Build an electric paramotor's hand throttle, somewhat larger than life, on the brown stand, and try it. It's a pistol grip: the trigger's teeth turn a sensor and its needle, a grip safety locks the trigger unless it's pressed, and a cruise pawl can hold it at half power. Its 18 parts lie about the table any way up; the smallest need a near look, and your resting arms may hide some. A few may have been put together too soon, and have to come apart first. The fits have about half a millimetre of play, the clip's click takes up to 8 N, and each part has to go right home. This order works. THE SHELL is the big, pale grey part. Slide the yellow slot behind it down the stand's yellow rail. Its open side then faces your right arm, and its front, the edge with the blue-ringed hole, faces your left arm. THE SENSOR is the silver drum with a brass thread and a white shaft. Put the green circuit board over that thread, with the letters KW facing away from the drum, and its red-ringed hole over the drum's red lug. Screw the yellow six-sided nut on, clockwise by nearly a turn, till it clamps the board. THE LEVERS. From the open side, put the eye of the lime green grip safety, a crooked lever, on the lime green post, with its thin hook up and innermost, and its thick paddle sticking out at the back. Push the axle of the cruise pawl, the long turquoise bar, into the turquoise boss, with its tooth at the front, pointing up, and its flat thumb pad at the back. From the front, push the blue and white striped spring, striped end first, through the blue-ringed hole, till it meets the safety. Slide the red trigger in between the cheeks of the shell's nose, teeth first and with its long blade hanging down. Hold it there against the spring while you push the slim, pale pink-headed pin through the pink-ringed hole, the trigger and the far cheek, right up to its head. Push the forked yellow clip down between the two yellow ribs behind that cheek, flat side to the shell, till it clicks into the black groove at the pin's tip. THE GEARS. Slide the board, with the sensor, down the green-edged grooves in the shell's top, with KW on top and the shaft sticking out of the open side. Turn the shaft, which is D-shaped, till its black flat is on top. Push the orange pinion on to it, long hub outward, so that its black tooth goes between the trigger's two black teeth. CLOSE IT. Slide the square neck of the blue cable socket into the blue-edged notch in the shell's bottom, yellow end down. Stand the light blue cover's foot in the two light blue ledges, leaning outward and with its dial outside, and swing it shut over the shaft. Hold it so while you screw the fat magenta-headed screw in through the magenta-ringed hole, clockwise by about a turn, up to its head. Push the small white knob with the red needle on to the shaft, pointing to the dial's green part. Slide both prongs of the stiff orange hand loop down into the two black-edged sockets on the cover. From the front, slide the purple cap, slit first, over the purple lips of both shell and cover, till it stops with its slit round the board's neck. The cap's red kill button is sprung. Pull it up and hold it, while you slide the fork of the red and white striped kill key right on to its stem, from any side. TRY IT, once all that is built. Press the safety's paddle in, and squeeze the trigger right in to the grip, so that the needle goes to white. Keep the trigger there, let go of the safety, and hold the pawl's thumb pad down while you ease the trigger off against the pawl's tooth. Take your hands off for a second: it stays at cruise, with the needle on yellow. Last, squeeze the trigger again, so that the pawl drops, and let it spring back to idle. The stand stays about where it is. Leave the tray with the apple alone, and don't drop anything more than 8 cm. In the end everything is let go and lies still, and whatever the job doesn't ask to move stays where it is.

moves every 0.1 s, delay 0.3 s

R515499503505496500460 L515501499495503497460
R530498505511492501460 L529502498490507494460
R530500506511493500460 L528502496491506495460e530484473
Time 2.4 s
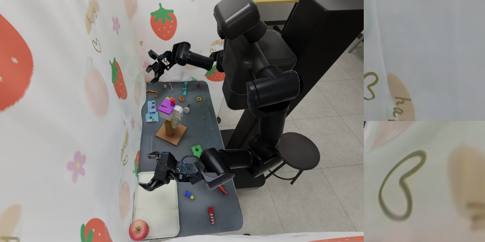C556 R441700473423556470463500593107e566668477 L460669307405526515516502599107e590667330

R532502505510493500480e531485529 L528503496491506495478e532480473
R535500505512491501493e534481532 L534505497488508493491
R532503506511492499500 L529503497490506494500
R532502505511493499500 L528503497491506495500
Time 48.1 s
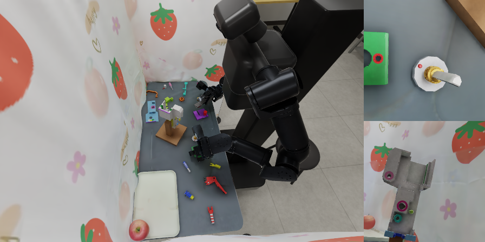C556 R525703422433474430469595494049e606649489 L527739357490595530595500532078e606657315

hold
L500500500500500499460
L500500500500500499460
L499500500500500500460
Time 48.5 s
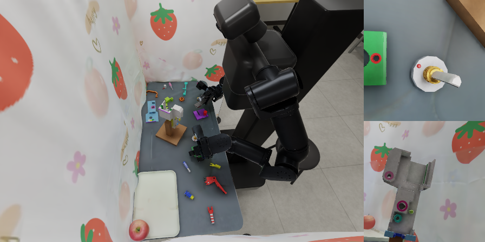C556 R525703422433474430469595494049e606649489 L527739357490595531595500532078e606657315

L501501500500500500460
L501501500500500500460
L501500500500500500460
hold
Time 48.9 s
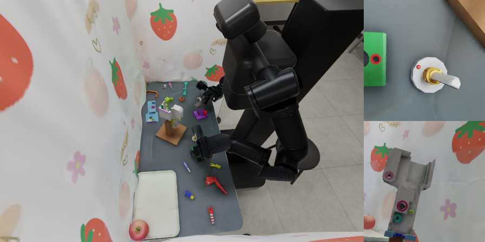C556 R525703422433474430469595494049e605649489 L527739357490595531595500531056e606657315

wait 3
R491496490502494503500 L500485501502499499490
R481492480505487506500 L499470502505498499490
R483491486503491506500 L496477500503499501490
R483491485503491506500 L497486500507496500490
R483492477505486506500 L498487503514493498490
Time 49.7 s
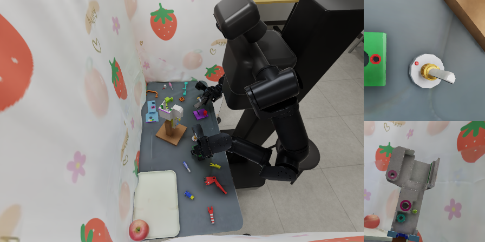C556 R524703419438474426468595494049e603650490 L527736358491594533595498532056e607657315

R480491472506484509500 L494485501516492498490
R484494468506484510500 L494486501516492497490
R499501468505484509500 L495487502516491497490
R509507471505485508500 L495488502516491498490
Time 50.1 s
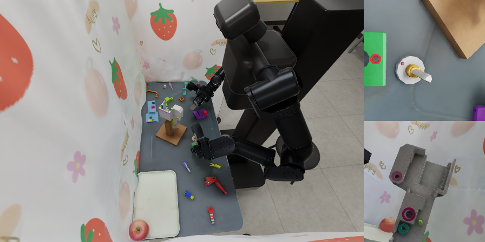C556 R517700411454475415461592494049e594654494 L527729360490588547592490537056e609655316

R518512473506485507500 L495488502516491498490
R521512474505484508500 L495488502516492497490
R516507471504487506500 L494488504516492497490
R510502466504490505500 L493489504516492497490
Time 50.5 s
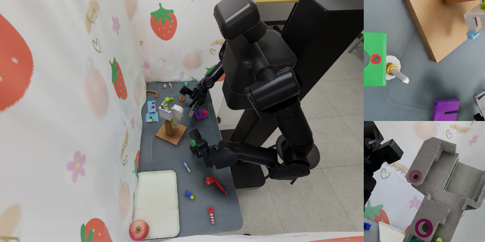C556 R518702399477479405452587492049e583659493 L525723363487574566587476544056e612656320

R505498476501494503500 L495493502510495499490e499501501
R500497491e500504492 L494493501509494499490e499500498
Re503501495 L495490503514493498490
L495489505516492497490
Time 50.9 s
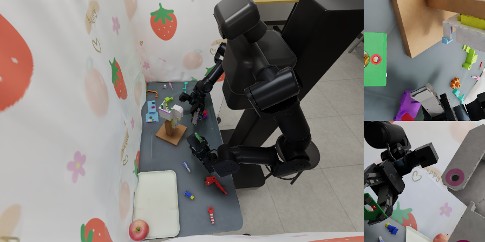C556 R525705388495484401447584489049e577662490 L524718365482558580580462546056e613657325

L494489505516492497490
L493488505517492497490e499502503
L493488505517492497490e499501499
L495489504515493497490
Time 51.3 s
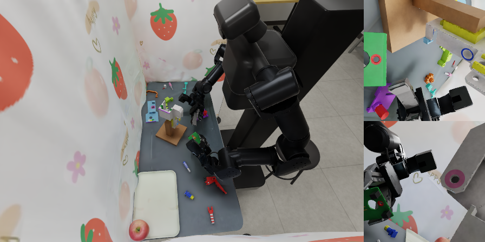C556 R524705387496484401446583488049e577663489 L522714367476541588574450544056e613658327

L494489505516492498490
L493488506517492498490
L493488505517492497490e499500499
L493488505517492497490e500499494
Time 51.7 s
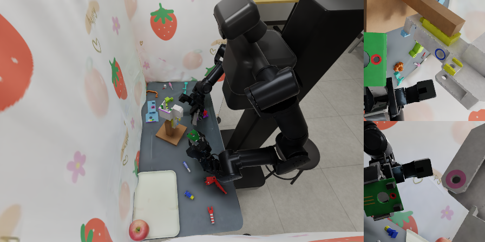C556 R525705387496484401446584488049e577663488 L520709370467520592567436538056e613658329

L497491506515493497490
L497491507515493497490
L496491505513494498490e500500500
L496493503510495498490e500498491
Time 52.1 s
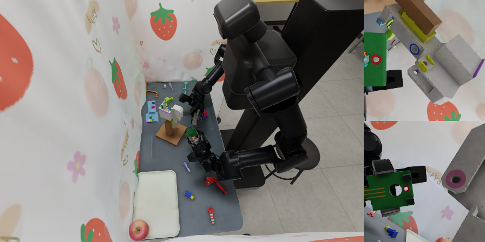C556 R525705387496484401446584488049e577663488 L518703372456498590560425528056e613659332

L500498503505499499490
L500498503505499499490
L498494502508497499490
L497493504509496499490e500499494
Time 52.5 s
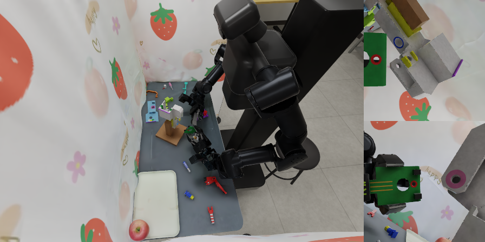C556 R525705387496484401446584488049e577663488 L516700374448484584556419519056e613659333

L497494504508496498490e500498489
L501499503504499499490
hold
hold
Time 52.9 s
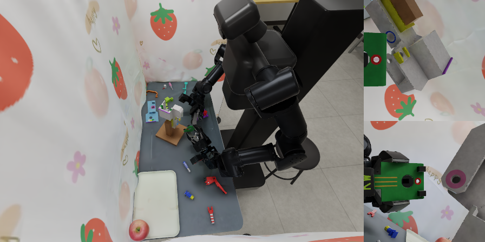C556 R525705387496484401446584488049e577663488 L515697375444476579554417513056e613659333

hold
hold
R501499491
R501499484
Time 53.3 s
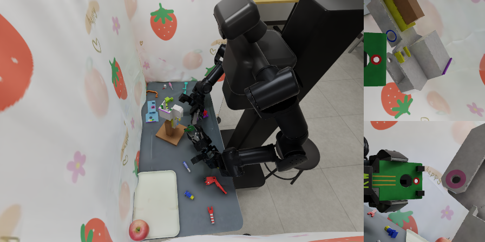C556 R525705387496484401446584488049e577663488 L515698376443474578553416511056e614659332

R501498485500499500500
R499499488
R498499489
R499498490
R499498491
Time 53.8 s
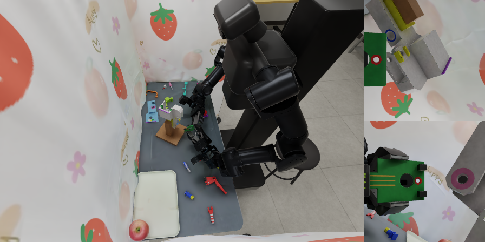C556 R525704382497484401447584488049e577664486 L515697376443474578554416511056e613659332

R499499494
R499499494
R499499493
R500499492
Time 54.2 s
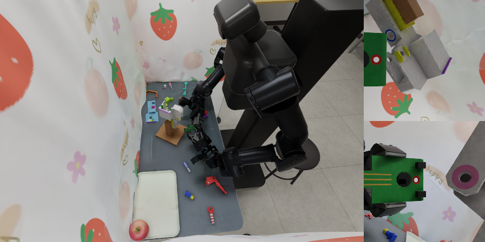C556 R525704379497484401447584488049e576665484 L515697376443474578554416511056e613659332

R500499495
R500500498
hold
hold
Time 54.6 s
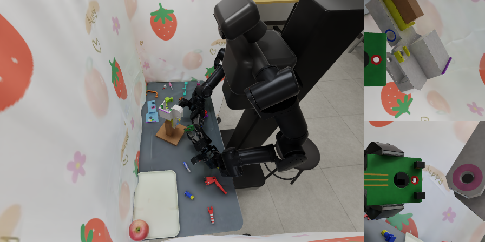C556 R525703376497484401446584488049e576665482 L515697376443474578554416511056e613659332

R499500499500500500460
R499500499500500500460
R500500500500500500464
R500500500500500500464
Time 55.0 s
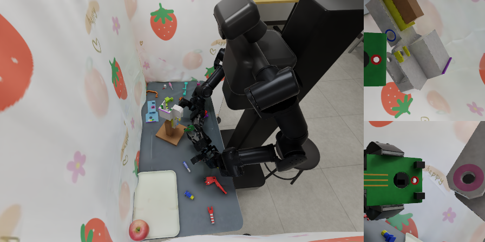C556 R525703376497484401447584488043e576665482 L515697376443474578554416511056e613659332

R500500500500500500464
hold
hold
hold
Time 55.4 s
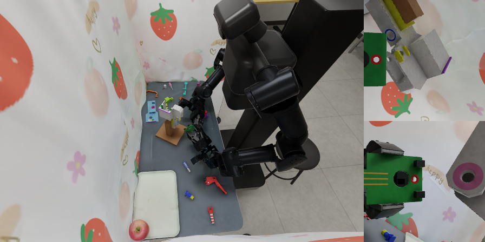C556 R525704376497484401446584488038e576665482 L515697376443474578554416511056e613659332

hold
L500500500500500499514
L500500500500500499510
L509504489499500499508
L519509478499501498500e507490478
L517510479e505490477
L518513490496502491500
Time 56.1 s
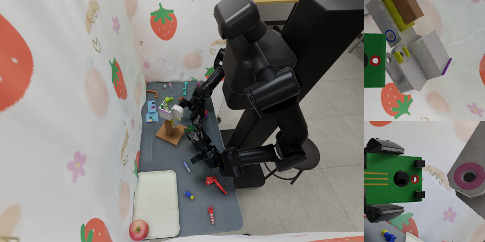C556 R525704376497484401447584488038e576665482 L516697375443474578553416511064e614658331

L520515496494502485500
R500501503507498504490 L523517497493502483500
R501502507513497509490 L523517500493502483500
R502502509515496511490 L522516504493503483500
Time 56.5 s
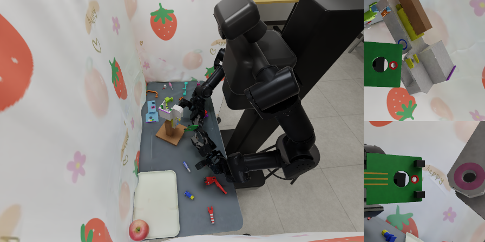C556 R525704376497484401447584488038e576665483 L522702369442483580546412514064e617654324

R503502509516496510490 L521516505493503483500
R504502509516496510490 L521516506493503484500
R503501509515495511490 L521516507494503484500
R503502508515495510490 L520516507494503483500
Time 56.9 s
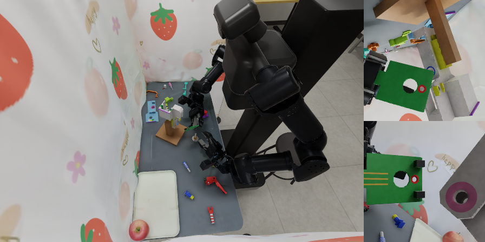C556 R525705378501502400437578501038e574663489 L531710370444507582523405523064e622648320

R501501508515496510490 L520516507493502483500
R502501508515496511490 L520516507493502484500
R502501509515496511490 L520515508493503484500
R502501508515495510490 L511507505497502491500
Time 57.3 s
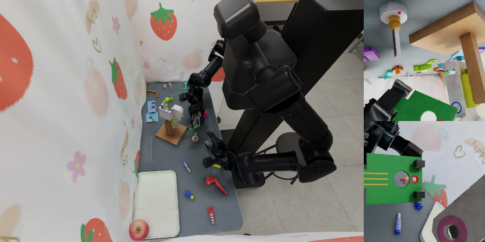C556 R525706382505526404426566514038e571660496 L539718373451529582500405532064e625645318

R502501508516495510490 L501500501
R501501507515496511490
R501501507515496511490
R502502507515495511490
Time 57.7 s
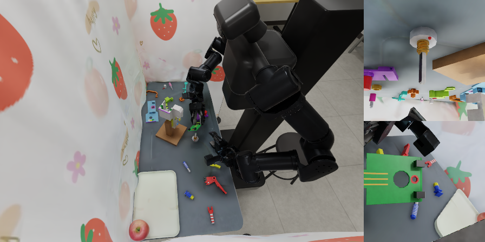C556 R526708385505548413416550523038e567658500 L546723375460542581485409540064e625644319

R501501505515495511490
R500503504515496510490
R500502502514496510490
R500503502514495511490
